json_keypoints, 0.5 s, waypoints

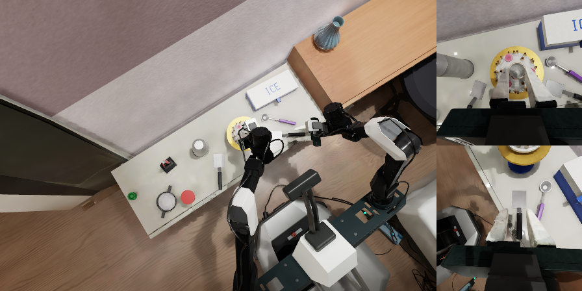R 350 -210 114, 42 64 -64, 84 -55 0, 35. L 481 -34 154, 67 -14 -73, -24 -97 -4, 28. Camera 350 197 1418, 12 -8 -99, -59 -81 0
{"right": {"points": [299.3, -287.6, 190.7, 327.0, -195.3, 114.1, 372.7, -225.4, 113.9]}, "left": {"points": [401.5, -17.7, 242.0, 475.6, -57.6, 153.1, 487.2, -10.7, 154.8]}}

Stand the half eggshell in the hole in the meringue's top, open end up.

{"right": {"points": [299.4, -288.0, 190.4, 326.8, -195.4, 113.9, 373.1, -225.9, 113.7]}, "left": {"points": [403.4, -16.2, 240.2, 475.8, -63.2, 150.9, 491.0, -0.6, 153.5]}}
